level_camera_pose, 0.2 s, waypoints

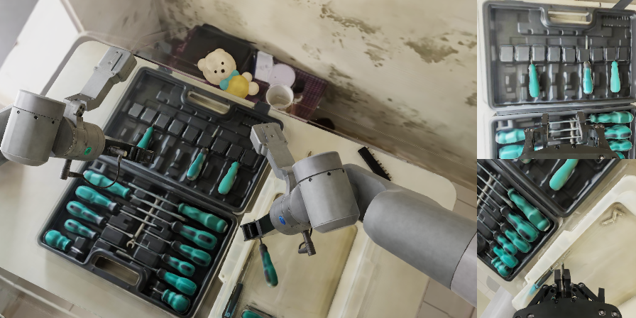R 32 837 185, -28 96 3, 92 26 29, 4. L -177 828 325, 32 92 25, 90 -21 -39, 39. Camera 953, 0 94 35, 100 0 0
R508709296472596503592526529004 L456707331532592525590479461039

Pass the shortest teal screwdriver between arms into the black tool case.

R505709308467594509594533506000 L466703323542588521587468464040
